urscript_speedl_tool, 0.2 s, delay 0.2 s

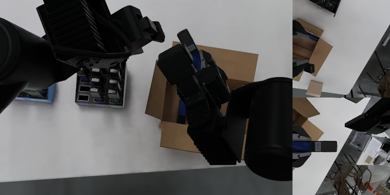R 108 558 212, 3 61 79, 84 -45 31, 23. L 4 504 233, 43 85 29, 82 -51 26, 41. Camera 803, 0 97 24, 100 0 0

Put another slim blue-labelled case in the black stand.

speedl(in_tool([0.013, 0.000, 0.004, -0.02, 0.09, -0.13]), a=5) # right
rq_move(231) # right
speedl(in_tool([0.005, 0.022, -0.001, -0.02, -0.08, -0.09]), a=5) # left
rq_move(154) # left
